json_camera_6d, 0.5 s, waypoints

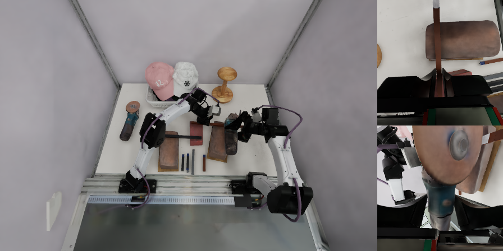R 212 28 840, -65 -10 75, 55 63 56, 70. L 121 -15 1015, 72 48 50, -21 83 -51, 14. Camera 964, -1 -51 -86
{"right": {"position": [0.212, 0.028, 0.840], "rotation": [0.530, -0.773, 0.348, 0.547, 0.626, 0.556], "gripper": 0.070}, "left": {"position": [0.121, -0.015, 1.015], "rotation": [0.663, -0.267, -0.700, -0.205, 0.833, -0.513], "gripper": 0.014}}

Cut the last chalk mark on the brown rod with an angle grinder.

{"right": {"position": [0.202, 0.023, 0.859], "rotation": [0.547, -0.756, 0.360, 0.516, 0.643, 0.566], "gripper": 0.030}, "left": {"position": [0.121, -0.012, 1.022], "rotation": [0.671, -0.258, -0.695, -0.209, 0.834, -0.511], "gripper": 0.000}}
